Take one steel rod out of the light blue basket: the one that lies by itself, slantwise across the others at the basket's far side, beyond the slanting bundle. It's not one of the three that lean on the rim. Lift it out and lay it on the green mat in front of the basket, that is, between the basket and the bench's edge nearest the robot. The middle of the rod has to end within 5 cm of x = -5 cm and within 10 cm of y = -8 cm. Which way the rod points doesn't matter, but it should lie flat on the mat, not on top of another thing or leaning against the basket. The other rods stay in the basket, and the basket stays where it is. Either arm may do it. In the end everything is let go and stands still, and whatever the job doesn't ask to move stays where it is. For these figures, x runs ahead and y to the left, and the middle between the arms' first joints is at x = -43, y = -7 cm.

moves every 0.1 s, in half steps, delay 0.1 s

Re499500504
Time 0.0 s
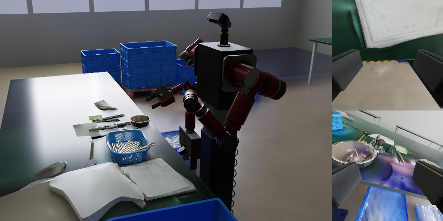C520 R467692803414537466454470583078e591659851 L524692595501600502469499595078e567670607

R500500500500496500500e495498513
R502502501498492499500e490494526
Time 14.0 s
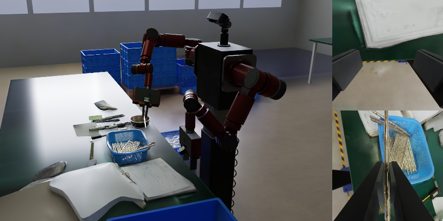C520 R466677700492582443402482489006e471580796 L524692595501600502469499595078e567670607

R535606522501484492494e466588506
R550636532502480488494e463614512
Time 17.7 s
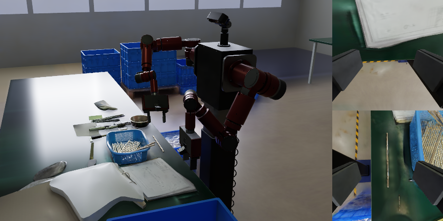C520 R483690713510582444405491470078e465590806 L524692595501600502469499595078e567670607

hold
hold
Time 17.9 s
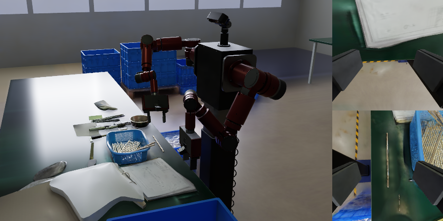C520 R483690713510582444405491470078e465590806 L524692595501600502469499595078e567670607

hold
hold
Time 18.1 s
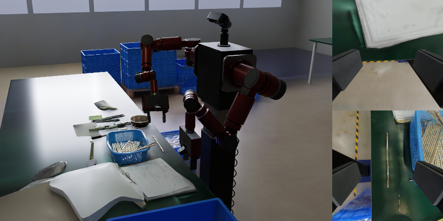C520 R483690713510582444405491470078e465590806 L524692595501600502469499595078e567670607

hold
hold
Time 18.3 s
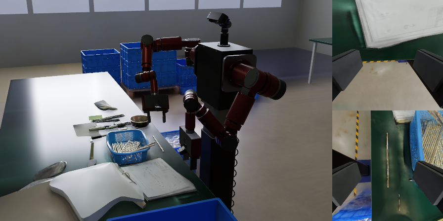C520 R483690713510582444405491470078e465590806 L524692595501600502469499595078e567670607

hold
hold
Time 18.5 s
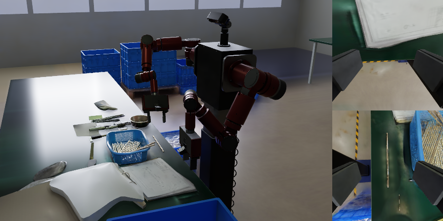C520 R483690713510582444405491470078e465591806 L524692595501600502469499595078e567670607

done
